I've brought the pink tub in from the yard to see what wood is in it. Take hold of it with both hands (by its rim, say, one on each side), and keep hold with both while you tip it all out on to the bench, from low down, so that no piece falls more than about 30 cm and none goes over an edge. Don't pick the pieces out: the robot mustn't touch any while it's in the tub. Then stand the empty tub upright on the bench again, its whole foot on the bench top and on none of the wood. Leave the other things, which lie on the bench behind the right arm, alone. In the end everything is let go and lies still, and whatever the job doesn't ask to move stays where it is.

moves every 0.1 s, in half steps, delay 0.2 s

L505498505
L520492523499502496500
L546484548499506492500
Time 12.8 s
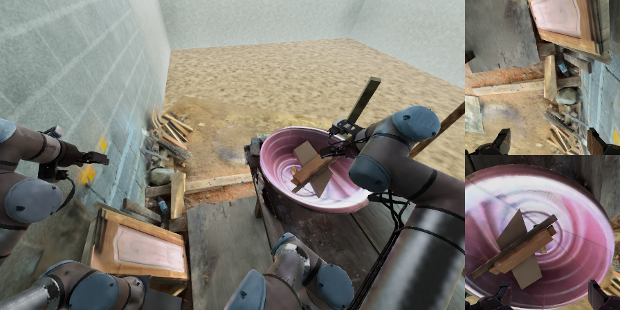C548 R594628365500587550400501498088 L371629358500588547400502496088

L577474581498508488500
L613466616497512482500
L651464649497516478500
L688466679496520472500
L656474646497516478500
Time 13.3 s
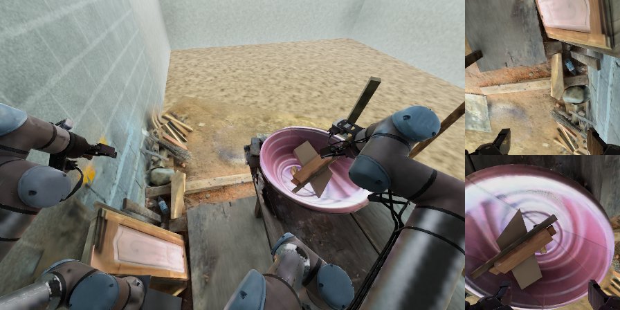C548 R594628365500587550400501498088 L379627367505589546400506499088

L685482662494518475500
L715494675492520473500
L678500642492516477500
L715512661492520473500
L662514619493514481500
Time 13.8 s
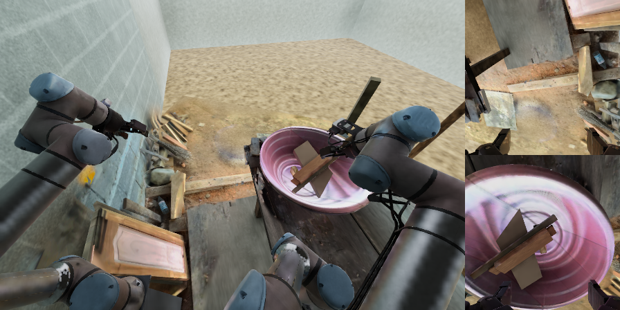C548 R594628365500587550400501498088 L406623391521588543402519508088

L708530640492518477500
L753552655490522473500
L712546627490518477500
L754570635488522474500
L689556596491516479500
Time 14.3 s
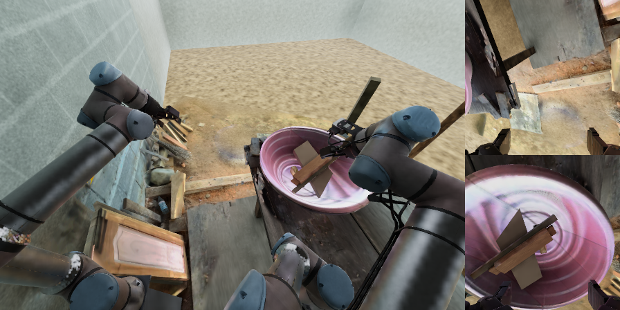C548 R594628365500587550400501498088 L436626413535586536406531516088

L731582604488520476500
L676566576491514483500
L719594583487518480500
L754622582484522476500
L710604563487518480500
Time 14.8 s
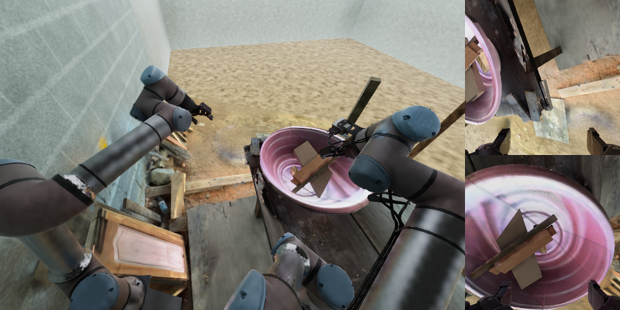C548 R594628365500587550400501498088 L468636430548583528413543523088

L735630557484520478500
L672598536489516483500
L693620531487518482500
L704638521487520482500
L664614515488516486500
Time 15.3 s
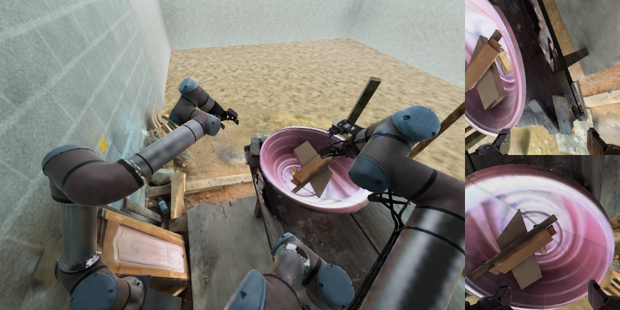C548 R594628365500587550400501498088 L501652439559579517420554528088

L671628506487516484500
L661630497488516486500
L654630490488516486500
L636618487488514488500
L603592486490510489500
